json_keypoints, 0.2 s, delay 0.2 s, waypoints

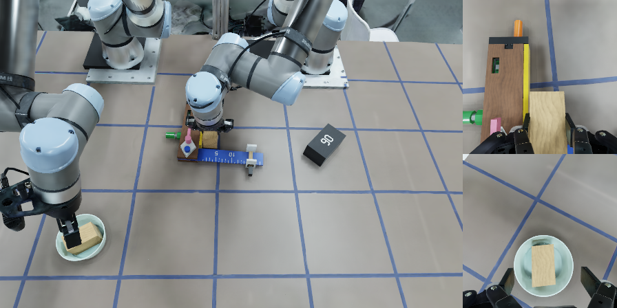R 696 -349 131, 16 -28 -95, -86 -51 0, 87. L 372 -25 62, -33 2 -95, 7 100 0, 45. Camera 891 -2 803, -51 5 -86, 1 100 5
{"right": {"points": [676.8, -315.6, 245.0, 742.0, -321.8, 131.0, 649.6, -376.0, 131.5]}, "left": {"points": [410.7, -28.1, 175.3, 373.8, 6.9, 61.9, 369.4, -57.8, 61.9]}}

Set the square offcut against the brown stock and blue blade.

{"right": {"points": [676.1, -315.5, 245.0, 742.3, -321.8, 131.5, 649.4, -376.0, 131.3]}, "left": {"points": [411.7, -29.3, 171.3, 373.5, -14.1, 57.9, 371.7, -38.8, 57.9]}}
